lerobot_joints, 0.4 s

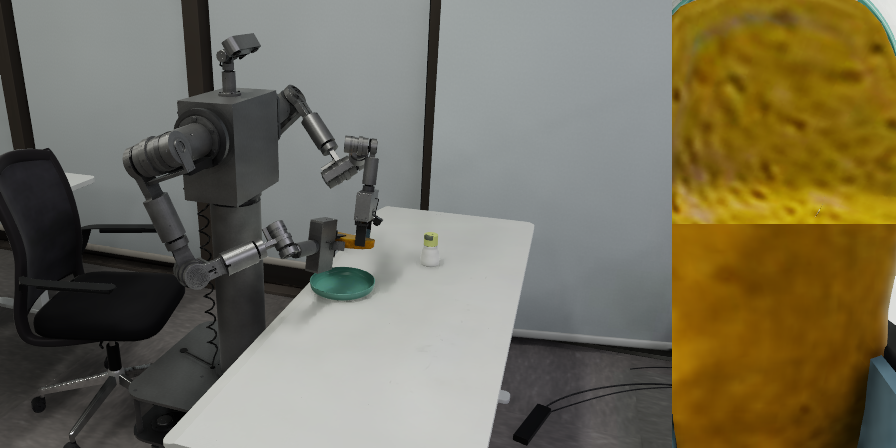R joints 111 -94 42 86 65 -39 -141, 325 50 152, 17 96 -21, -4 -21 -98, 23. L joints -133 -105 148 -83 -38 105 -80, 393 70 159, -4 -21 -98, 14 -97 20, 81. Camera 951 -1673 877, -33 88 -34, 94 35 0
{"right_j1.pos": 111.2, "right_j2.pos": -94.0, "right_j3.pos": 41.6, "right_j4.pos": 85.7, "right_j5.pos": 64.5, "right_j6.pos": -38.8, "right_j7.pos": -140.7, "right_grip.pos": 28, "left_j1.pos": -133.1, "left_j2.pos": -105.2, "left_j3.pos": 148.4, "left_j4.pos": -82.7, "left_j5.pos": -38.4, "left_j6.pos": 104.6, "left_j7.pos": -79.8, "left_grip.pos": 99}

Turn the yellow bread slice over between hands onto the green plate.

{"right_j1.pos": 110.9, "right_j2.pos": -94.4, "right_j3.pos": 42.2, "right_j4.pos": 85.7, "right_j5.pos": 64.1, "right_j6.pos": -39.1, "right_j7.pos": -137.1, "right_grip.pos": 26, "left_j1.pos": -138.3, "left_j2.pos": -103.8, "left_j3.pos": 145.5, "left_j4.pos": -85.6, "left_j5.pos": -41.7, "left_j6.pos": 109.3, "left_j7.pos": -79.1, "left_grip.pos": 100}
